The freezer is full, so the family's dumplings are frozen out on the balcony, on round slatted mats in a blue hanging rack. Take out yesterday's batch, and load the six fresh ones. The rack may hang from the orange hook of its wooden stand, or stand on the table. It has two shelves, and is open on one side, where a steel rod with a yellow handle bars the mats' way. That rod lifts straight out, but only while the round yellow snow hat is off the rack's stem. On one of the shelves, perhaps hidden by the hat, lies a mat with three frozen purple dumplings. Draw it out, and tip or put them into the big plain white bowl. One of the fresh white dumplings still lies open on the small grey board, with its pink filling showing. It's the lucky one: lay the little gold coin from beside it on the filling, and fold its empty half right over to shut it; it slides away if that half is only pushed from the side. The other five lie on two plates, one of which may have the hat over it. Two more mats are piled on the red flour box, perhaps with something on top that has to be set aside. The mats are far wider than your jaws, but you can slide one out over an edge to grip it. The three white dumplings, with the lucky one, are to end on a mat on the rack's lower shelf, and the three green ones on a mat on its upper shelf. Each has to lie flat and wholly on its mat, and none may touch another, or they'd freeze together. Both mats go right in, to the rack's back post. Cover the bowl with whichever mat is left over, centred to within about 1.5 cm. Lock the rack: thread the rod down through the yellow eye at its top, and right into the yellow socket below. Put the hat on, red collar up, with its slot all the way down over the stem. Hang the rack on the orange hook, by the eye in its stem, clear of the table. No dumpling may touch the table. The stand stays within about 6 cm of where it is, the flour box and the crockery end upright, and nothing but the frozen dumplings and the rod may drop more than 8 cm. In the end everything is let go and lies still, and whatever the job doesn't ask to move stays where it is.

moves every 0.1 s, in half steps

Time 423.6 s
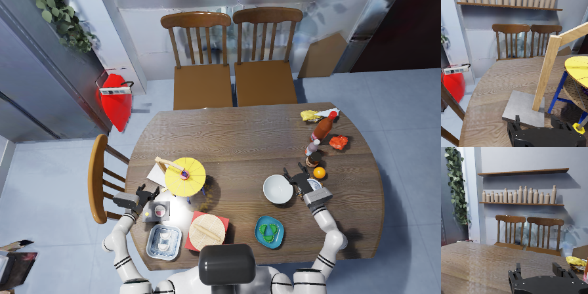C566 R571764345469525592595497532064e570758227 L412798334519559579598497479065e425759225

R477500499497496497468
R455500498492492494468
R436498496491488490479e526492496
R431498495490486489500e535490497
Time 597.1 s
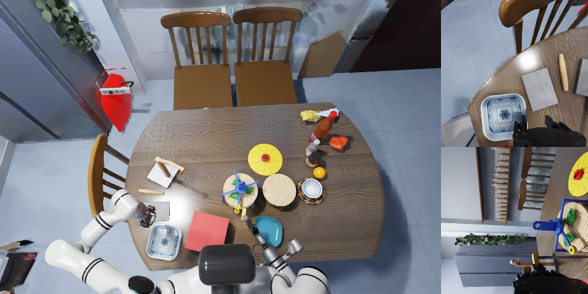C566 R515759293446507584507600497007e590725189 L420788295501600500528499596042e384709257

R463468522509500520494
R489494531502500508494
R497504528
R497504524
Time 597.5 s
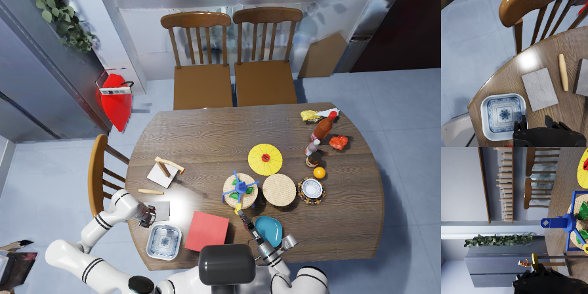C566 R512757298445502584502600499008e587732192 L420788295501600500528499596042e384709257

R498502520
R499502517
R499500515
R499500515501500502494
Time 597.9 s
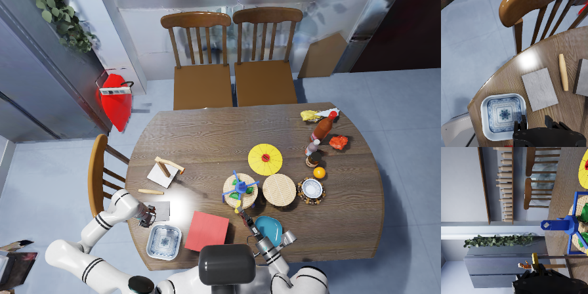C566 R511758301445502584502600499008e587735194 L420788295501600500528499596042e384709257

R499502515
R499500511
R500498506
hold
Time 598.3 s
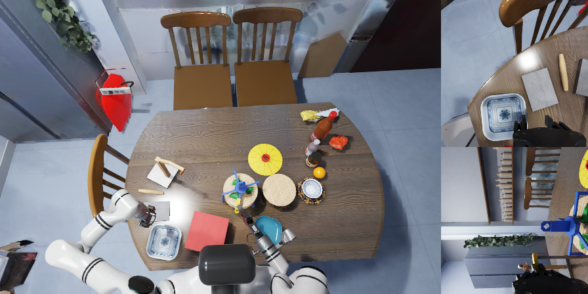C566 R511758303445502584501600499008e587736196 L420788295501600500528499596042e384709257

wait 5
R502506499
R504514499501500502494
R502518499
R498520501
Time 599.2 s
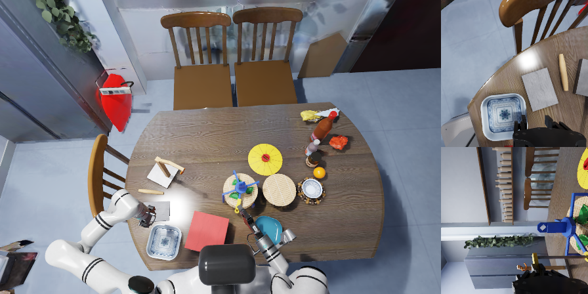C566 R512761303445501584500600499008e587737197 L420788295501600500528499596042e384709257

R498524501
R497528499
R497544499
R497560499
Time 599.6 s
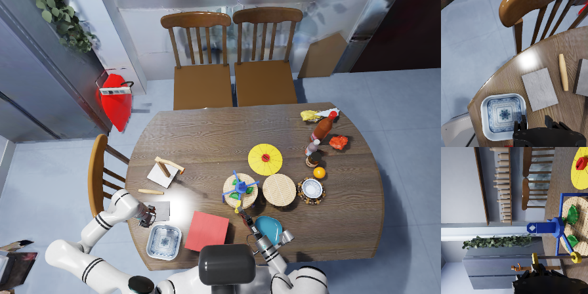C566 R512770303446501584500600499008e586740199 L420788295501600500528499596042e384709257

R497536499
R496528499
R497536499
R497538499
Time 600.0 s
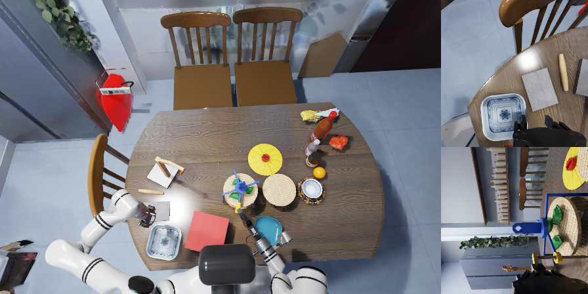C566 R512778303446501584500600499008e584744202 L420788295501600500528499596042e384709257

R496526499
R496524499
R496516499
R496510499
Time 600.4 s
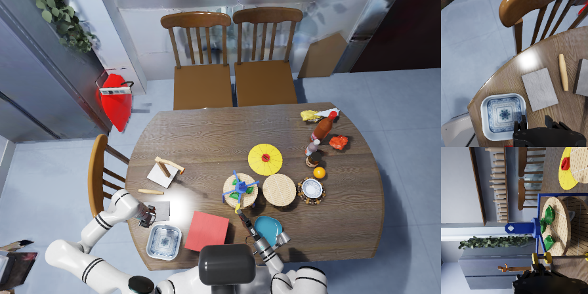C566 R512783303446501584500600499008e582746205 L420788295501600500528499596042e384709257

R497512499
R497514499
R497508499
R497506499
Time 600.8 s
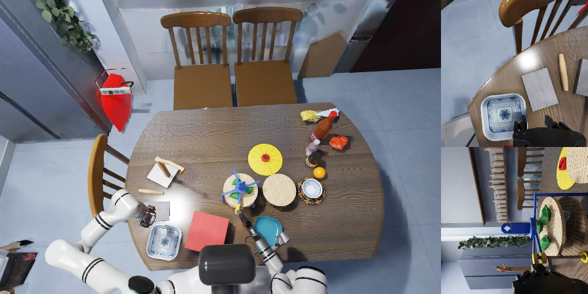C566 R512785303446501584500600499008e582747206 L420788295501600500528499596042e384709257

R497510499
R497508499
R497502499
hold
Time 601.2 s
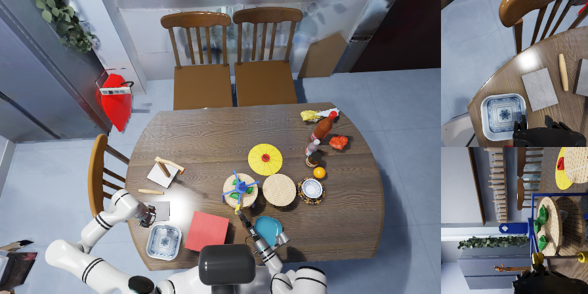C566 R512786303446501584500600499008e581748206 L420788295501600500528499596042e384709257

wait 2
R497500499502498499514
R497500499502500499513
R498500501500500500511
hold
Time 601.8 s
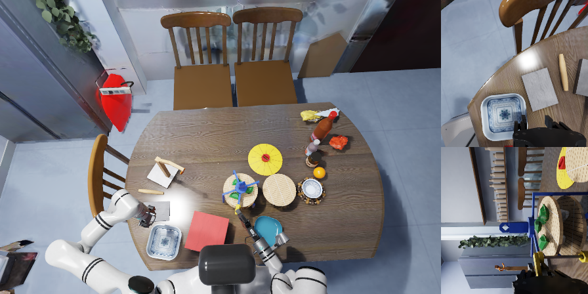C566 R512786303445500584500600500020e581748207 L420788295501600500528499596042e384709257

hold
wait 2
R514500479
R527500460
R537496484499498485540
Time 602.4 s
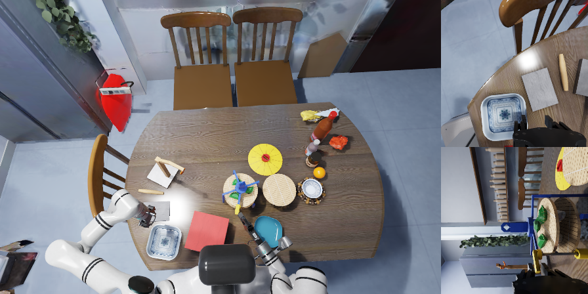C566 R514786299445500584500600500020e583746205 L420788295501600500528499596042e384709257

R538488515498496473540
R538480540500496468527
R534486552499496465508
R521488539498498475500
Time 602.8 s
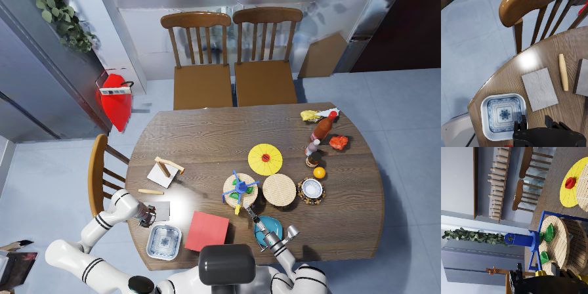C566 R522782308444513582523597500060e592740205 L420788295501600500528499596042e384709257

R521486537498496475500
R527484550498496467500
R519484540501496477500
R519488538498496475500
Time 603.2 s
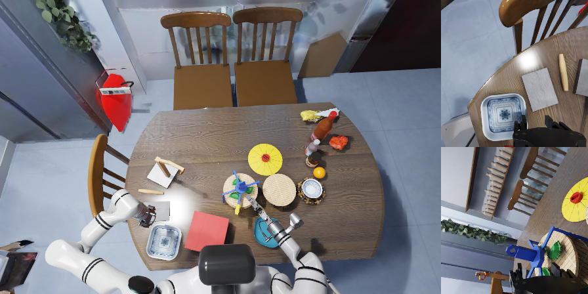C566 R526779316446525581541591499060e597737209 L420788295501600500528499596042e384709257

R527484552498496467500
R519482540501496477500
R521494539500496475500
R529496556500496466500
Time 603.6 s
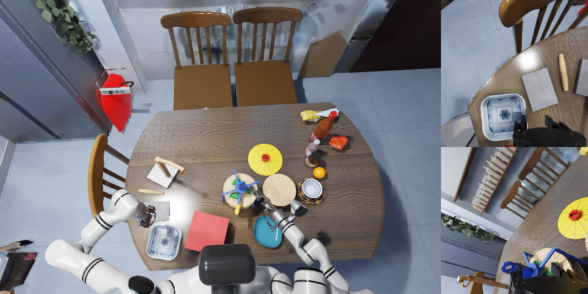C566 R532777326450536579559581500060e602736219 L420788295501600500528499596042e384709257

R517492541501496477500
R517504541499496477500
R528516554498496469500
R520508542501498477500
